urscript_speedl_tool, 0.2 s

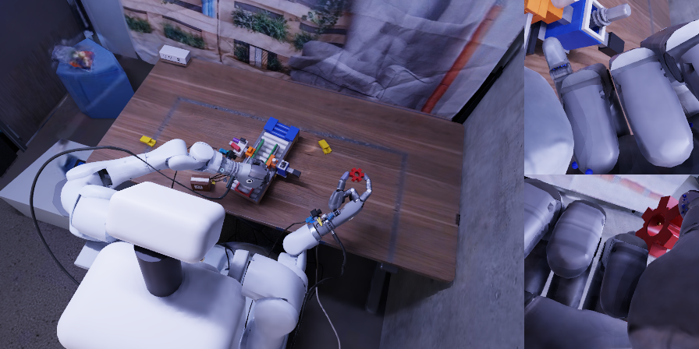R 284 945 560, 11 -42 90, -99 -12 7, 40, tips -53 -140 240, -50 -192 241, -19 -136 143, 4 -133 146, 21 -137 140. L -1 1114 694, 44 35 83, 87 4 -48, 24, tips -80 149 215, -79 182 216, -35 142 113, -14 142 110, 7 145 107. Camera 1221, 0 86 51, 100 0 0

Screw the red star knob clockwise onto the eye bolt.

speedl(in_tool([-0.002, -0.003, -0.001, 0.01, 0.00, 0.00]), a=5) # right
rq_move(255) # right
set_thumb([0.000, 0.000, 0.000]) # right
set_index([0.000, 0.000, 0.000]) # right
set_middle([0.000, 0.000, 0.000]) # right
set_ring([0.000, 0.000, 0.000]) # right
set_little([0.000, 0.000, 0.000]) # right
speedl(in_tool([0.000, 0.000, 0.000, 0.00, 0.00, 0.00]), a=5) # left
rq_move(183) # left
set_thumb([0.000, 0.000, 0.000]) # left
set_index([0.000, 0.000, 0.000]) # left
set_middle([0.000, 0.000, 0.000]) # left
set_ring([0.000, 0.000, 0.000]) # left
set_little([0.000, 0.000, 0.000]) # left
